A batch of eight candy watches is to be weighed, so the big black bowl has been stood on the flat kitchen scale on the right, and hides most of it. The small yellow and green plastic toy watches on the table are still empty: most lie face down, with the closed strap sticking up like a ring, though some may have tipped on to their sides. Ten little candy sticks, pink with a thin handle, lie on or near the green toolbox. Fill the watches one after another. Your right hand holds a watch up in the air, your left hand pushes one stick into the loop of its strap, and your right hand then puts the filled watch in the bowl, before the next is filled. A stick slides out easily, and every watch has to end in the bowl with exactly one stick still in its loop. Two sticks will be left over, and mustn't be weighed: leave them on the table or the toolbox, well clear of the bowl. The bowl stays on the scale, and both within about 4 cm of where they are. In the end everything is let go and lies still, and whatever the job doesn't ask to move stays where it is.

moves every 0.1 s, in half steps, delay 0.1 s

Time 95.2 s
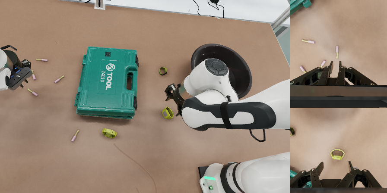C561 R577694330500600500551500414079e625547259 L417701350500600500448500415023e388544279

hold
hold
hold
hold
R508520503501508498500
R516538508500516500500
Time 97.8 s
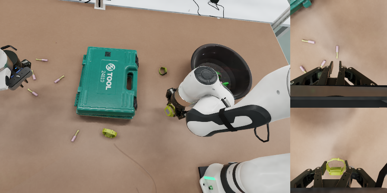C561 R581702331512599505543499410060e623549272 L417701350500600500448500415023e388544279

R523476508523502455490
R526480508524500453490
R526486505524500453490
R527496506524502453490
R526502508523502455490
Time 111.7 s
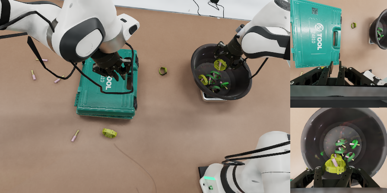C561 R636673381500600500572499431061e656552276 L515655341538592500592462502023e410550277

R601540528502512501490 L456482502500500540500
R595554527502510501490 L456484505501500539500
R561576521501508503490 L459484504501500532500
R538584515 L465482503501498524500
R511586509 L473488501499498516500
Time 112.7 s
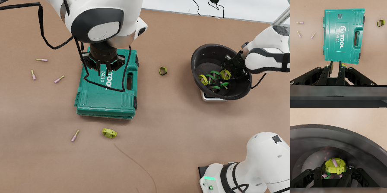C561 R660702387500600500565500424061e674567291 L500649341500600499600500502023e414552278

R496510502
R496510502
R496508502500502500514
R496504502500502500509
R498502503500500500509
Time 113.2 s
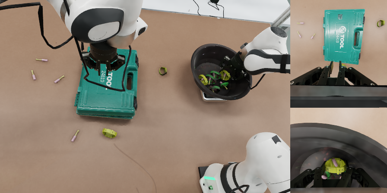C561 R660704387500600500565500424064e675568292 L500649341500600499600500502023e414552278

hold
hold
hold
hold
hold
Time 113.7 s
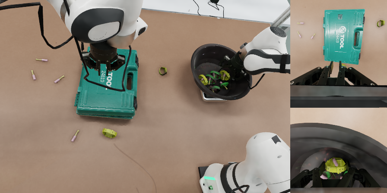C561 R660704387500600499565500424069e674568292 L500649341500600499600500502023e414552278

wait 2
R500486500 L494504501500504500500
R500472500 L491506503500508500500
R499436494 L477514509500520500500
R496410492 L465518513500528500500
R474396478500496500509 L451528516500540500500
R452402468500494500509 L445534519501550498500
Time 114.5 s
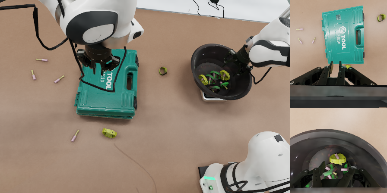C561 R659690388500600500565500424070e669562286 L495652343499600499599501484023e412551277

R425428450500494500507 L434542524499558497500
R450464463 L458526516499534497500
R455482466499496502500e472484470 L457526515498536499500
R461482476501494503500e515496469 L478514505500528500500
R430482457499492502500 L452530514500536500500
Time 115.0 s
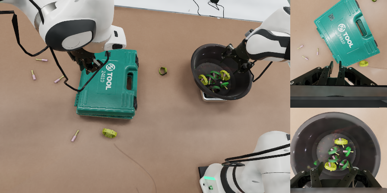C561 R645676380500600501569500427078e653551275 L482660348499600499585500447023e407548276

R401490439498490499500 L440536525501558498500
R385496431500488500500 L422548528499566497500
R395502433500486500500 L421548529499566497500
R396508436500486500500e495496482 L427544524498564499500
R390508437499486497500e483494489 L430544526498564499500
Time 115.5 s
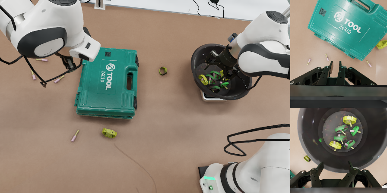C561 R619674365500600500577501436078e659552266 L465671355499600500545500410023e401545275

R392510436498486499500 L426544528501566498500
R393510437499486502500 L425546527501566498500
R392508438499484502500 L426546525501566498500
R390508435500484500500 L426544528498564499500
R389508436498486499500 L427544531498564499500
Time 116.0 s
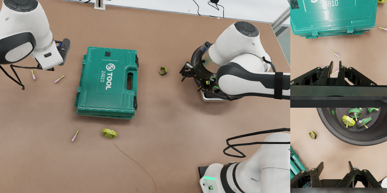C561 R590675349500600501585500448078e655550266 L446683363499600500483500401023e395545277

R390510437498486499500e444488509 L428548529499566497500
R392510438498484499500e435488508 L428548529499566497500
R389510439500484500500 L429548528499564497500
R392510438499486502500 L438542529501558498500
R394508439497486501500 L445538526501552498500
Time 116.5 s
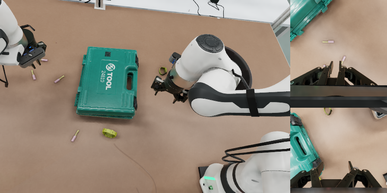C561 R561677332500600501592500461078e642548268 L426695370499600500430500429023e390548285

R391510440498486499500 L456528519500542500500
R388510441498486499500 L466522516498532499500
R391514440498488499500 L482514510498522499500
R393514441498488499500 L488510507500514500500
R394526442498490499500 L498504503501506498500
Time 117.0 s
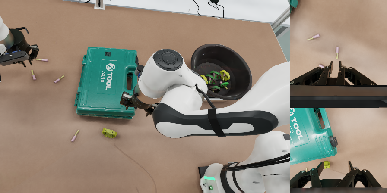C561 R532678316500600501597500474078e622549268 L416701374499600500411499454023e385551292

R396540443498490499500
R420562457500492500500
R443572470500494500500
R476560489
R489540498e469516511
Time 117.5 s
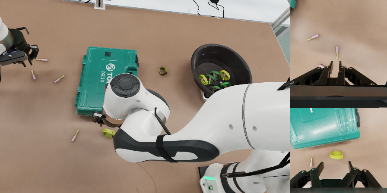C561 R511691304501600501598500481078e600554263 L416701375500600500410500456023e384552292

R500516500e493506514
R503508502
R502504497
R502504497
R503504499
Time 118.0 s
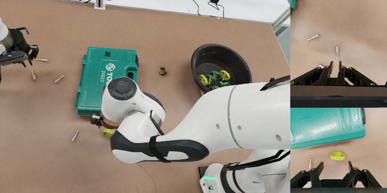C561 R510694304500600501598500482078e597556265 L416701375500600500410500456023e384552292

R504504501
hold
hold
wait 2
R498520499 L500518500
R497538501500502500500 L500536500
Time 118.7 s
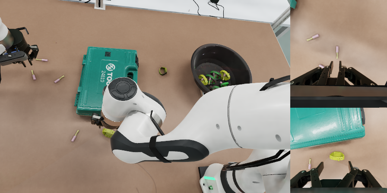C561 R511695304500600501598500481078e596557265 L416702374500600500410500456023e384552293

R497558501 L501550503
R497564501 L499548504
R497554501 L499534504
R496544499 L498524503
R496526499 L498514503
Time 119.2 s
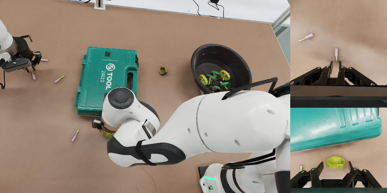C561 R511709304501600501598499480078e587562266 L416712374501600500410501456023e385558300

R498518499 L501510503
R497508501499500502460 L501504503501500503477
R498502499499500502460 L499500502501500503477
R498500499500500500460 L499500502499500502480
R498500499498500499460 L497500501499500502490
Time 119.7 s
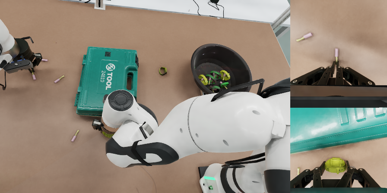C561 R510712304500600501598500480064e585564266 L416714374500600500410500456008e385559301

R499500497498500499460 L496498502500500500494
R500500500500500500460 L499500502500500500494
R500500500500500500460 L500500500500500500494
R500492500 L501486498
R501482498 L501474498
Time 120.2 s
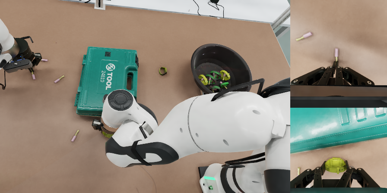C561 R510712304500600500598500480061e585563266 L416714375500600500410500456006e385558300

R500456500 L513448494499494497494
R503436502 L528436487500486493494
R511414509 L564434473498472484494
R518404517 L588440465497460479494
R530406534501504498490 L609450459493450474494
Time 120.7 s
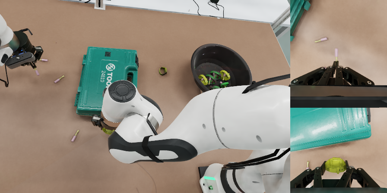C561 R510697305500600500598500480061e594558266 L425700372507600500419506442006e386551291

R539412543 L610454460491442470494
R548428558501506498490 L611458458487438465494
R552436563500508500490 L611458458484436463494
R558450572500508500490 L610458460477434463494
R560456573500506500490 L614458462470432461494
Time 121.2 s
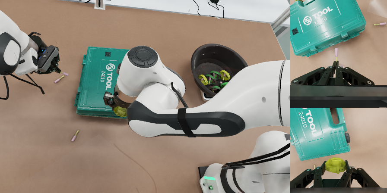C561 R521677320500600500597500474061e612551268 L455689361536593500467513407006e390547284

R560464576500506500490 L615456463464432460494
R559468577500506500490 L614458462459432456494
R561476578499506497490 L615458463454436458494e492510523
R560478580499506497490 L614458465449440457494e490516534
R558480579500506500490 L612458468447446458494
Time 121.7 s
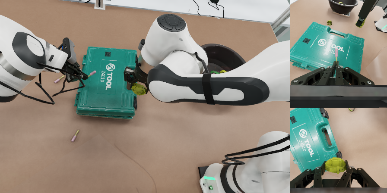C561 R537669340500600500595500468061e620549271 L486677351567574501528475407006e392548284

R560482580500506500490 L612458464444450458494
R551488565 L612458464442456461494
R539488554 L613458467442460461494
R521494533500502500490 L615462471442468464494
R516496523 L616464473445472466494
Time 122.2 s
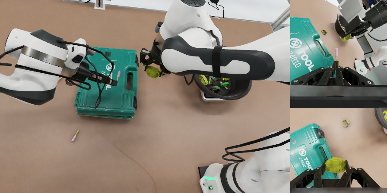C561 R550665358501600501594500465061e622549273 L515666341589545501540421453006e392555295

R507498507 L618472484449480471494e535556549
R503498502 L621478491453482474494e546562547
L608492504463488480494
L592500517474492485494
L559506522488496492494
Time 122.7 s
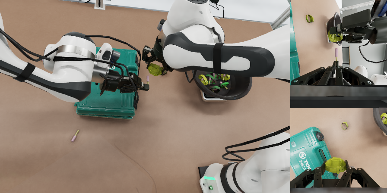C561 R551665360501600501593500464061e621549274 L545660337597523502523403497006e400570308

L538506518
L516502505
L505498503
hold
hold
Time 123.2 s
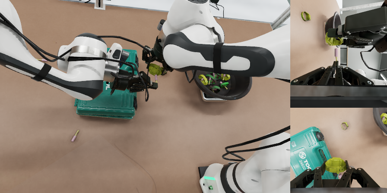C561 R551665360501600501593500464061e622549274 L552661340598521502521402500006e405576311

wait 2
L501500510
L501502517
L501502532
L501502539
L500500540
L500500536
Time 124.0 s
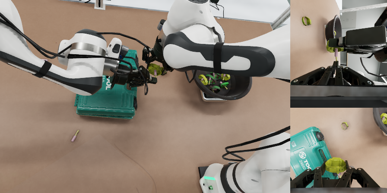C561 R551665360500600501593500464061e622549274 L551662347598521502521402500006e404578312

L503502528
L503504524
L503506514
L502504511
L501504506499500502517
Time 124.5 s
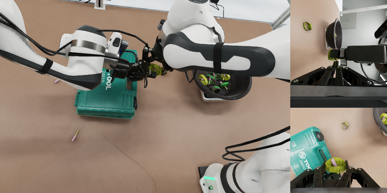C561 R551665360500600501593500464061e622549274 L551662353598521502521402500006e405580313

L503508502499500502517
L502508501500500500516
R496496502 L498512503502500501507
R496494499 L498510503
R501504498
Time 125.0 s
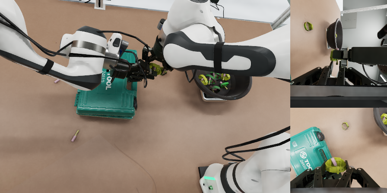C561 R551664360500600501593500464061e622549274 L551664353598521502521402500023e405581313

R502504501 L502496501
R502504501 L502496501
R502504501 L502496501
L502496501
L502496501
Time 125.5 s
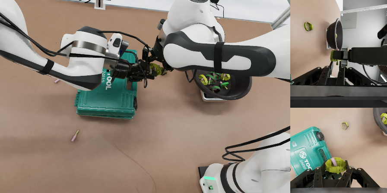C561 R551664360500600501593500464061e622549274 L551664353598521502521402500023e405581313

L500496500
L500496500
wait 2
L493496493
L484494487
R512504503 L460494481501500503500
R518496512 L436512474504500508500
R551500521499498502490 L413522483513504513500
R575504528 L400526499518506519500
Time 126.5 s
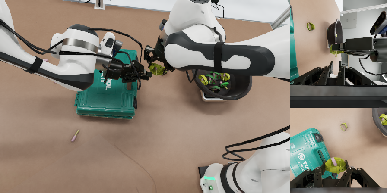C561 R554666361501600500593500464061e622549274 L543662350597523502523403497023e400574311

R599506539500496500490 L392534518522508524500
R608506543500494500490 L395538522525510528500
R612508545500492500490 L396542527527514532500e491456463
R612508545502492501490 L396542530530516534500
R609510546502494501490 L396542530532518535500
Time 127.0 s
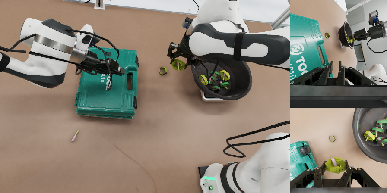C561 R581668372500600500595500468061e629549275 L516669357590544502543415471023e393562303

R612510545500494500490 L396544530531520537500
R612510548500492500490 L395544532530524539500
R610510548500492500490 L394542533528528540500
R608510547499492502490 L395544532527530542500
R608510547499492502490 L394544533526532541500
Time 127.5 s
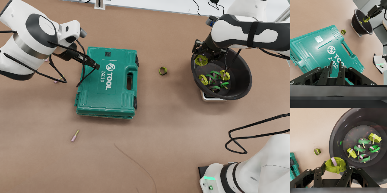C561 R612672384501600501596500473061e629550280 L490677366571571502556446438023e393554294

R607512549499494502490 L396542534524534540500
R607516549500494500490 L394540533521536540500
R603532547500494500490e481530564 L394540533520536539500
R597544545499494502490e489536572 L397540533518536538500
R572564533 L396540534513536538500
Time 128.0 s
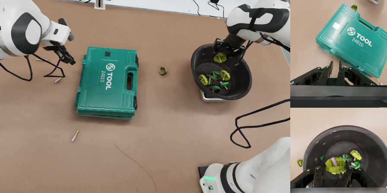C561 R641678396501600501598499478061e622556292 L463686375542591501544480412023e394552291

R545574527499496502490 L396538534512536537500
R509584515 L396538537508536534500
R501584510 L398542538506534530500
R497560505 L401542538504530527500
R497540505 L405538535503528524500
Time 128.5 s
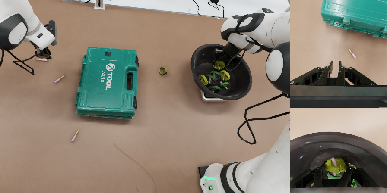C561 R649699399501600499598499480061e618567308 L435694384514599500517498401023e394554294

R497516505 L419534528501522520500
R499508504 L434530524500516514500
R499502504 L458522516501510510500
R498502503 L472518510501506506500
R498500503502500501514 L491512503
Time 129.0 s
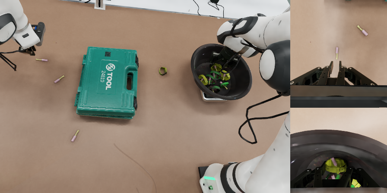C561 R649704399500600499598500480061e617569311 L418700390501600500502500400023e392557298

R499498504502500501509 L497512501
R498498503500498500509 L500510500
R498498503 L500510500
R498496503 L500510500
L500508500
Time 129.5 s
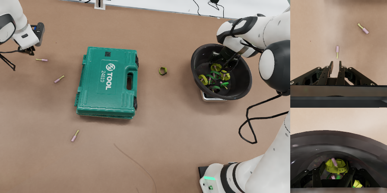C561 R649705400500600500598500481070e617570311 L417701390500600500501500400023e392558298

hold
hold
hold
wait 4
R500488500
R500474500
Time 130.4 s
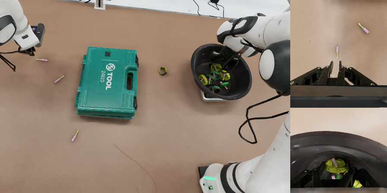C561 R649704400500600500598500481070e617569310 L417701390500600500501500400023e392558299

R498442499
R497420498
R482410495501492498493
R468416493501484498493
R436432489501466496495
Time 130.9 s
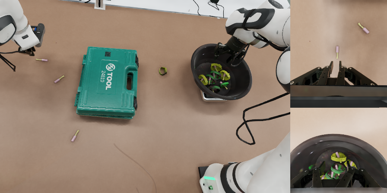C561 R647686400500600501599500485066e620562301 L417701390500600500501500400023e392558299

R412440488499450494500
R392458486497438493500
R389474487497430493500
R389492487496426492500
R383496488496422492500
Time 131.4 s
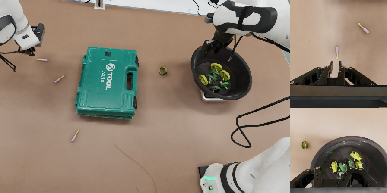C561 R621674396506600500592495539063e619556291 L417701390500600500501500400023e392558299

R383504488494420491500
R384510491494420491500
R388526491491424492500
R388532491490426493500e463524523
R399552493490434493507e460532531
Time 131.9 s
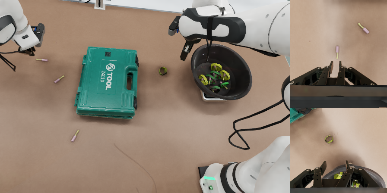C561 R590677392513599501540494592063e610559292 L417701390500600500501500400023e392558299

R410566495492442494507
R439580498493456496496
R458580501495468497493
R485556505497484501495
R494536506
